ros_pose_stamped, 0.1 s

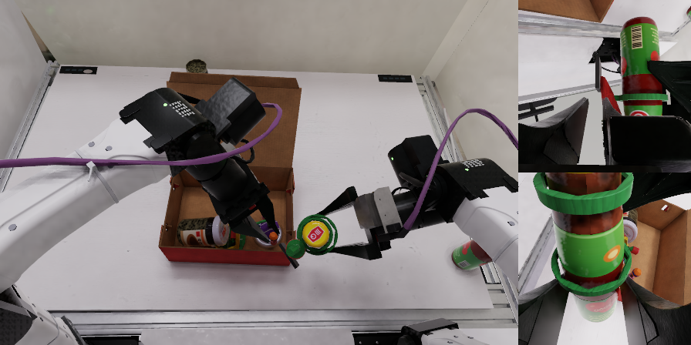R 177 -117 200, -16 94 -29, 94 24 26, 52. L 178 -29 219, -15 -49 -86, 48 -80 37, 19. Camera -1 5 702, 51 -4 -86, -2 -100 4
right_pose: {position: {x: 0.1767, y: -0.1172, z: 0.1996}, orientation: {x: -0.429, y: -0.678, z: -0.445, w: 0.397}}
right_gripper: {position: 0.0515}
left_pose: {position: {x: 0.1784, y: -0.0290, z: 0.2187}, orientation: {x: 0.938, y: 0.221, z: -0.134, w: 0.229}}
left_gripper: {position: 0.0188}

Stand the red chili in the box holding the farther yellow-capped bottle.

right_gripper: {position: 0.0106}
left_pose: {position: {x: 0.1808, y: -0.0219, z: 0.2187}, orientation: {x: 0.952, y: 0.193, z: -0.112, w: 0.211}}
left_gripper: {position: 0.0186}
